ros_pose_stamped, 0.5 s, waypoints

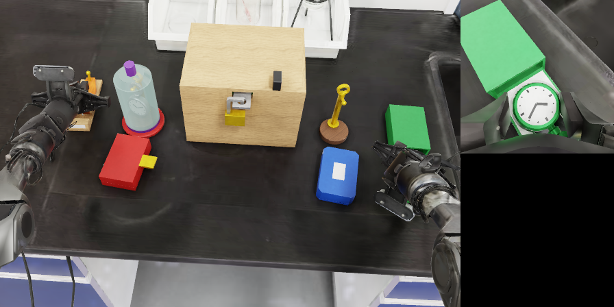R 555 -362 30, 55 -37 -74, -58 -81 -3, 50. L 705 374 49, 92 0 -40, 0 100 0, 0. Camera 17 -17 816, 56 4 -82, 7 -100 0
right_pose: {position: {x: 0.5552, y: -0.3620, z: 0.0303}, orientation: {x: 0.887, y: -0.291, z: 0.344, w: 0.098}}
right_gripper: {position: 0.0505}
left_pose: {position: {x: 0.7051, y: 0.3735, z: 0.0487}, orientation: {x: -0.002, y: 0.836, z: 0.000, w: 0.549}}
left_gripper: {position: 0.0000}

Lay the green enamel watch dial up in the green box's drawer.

right_pose: {position: {x: 0.5553, y: -0.3620, z: 0.0303}, orientation: {x: 0.888, y: -0.287, z: 0.344, w: 0.100}}
right_gripper: {position: 0.0632}
left_pose: {position: {x: 0.7052, y: 0.3736, z: 0.0488}, orientation: {x: -0.002, y: 0.836, z: 0.001, w: 0.549}}
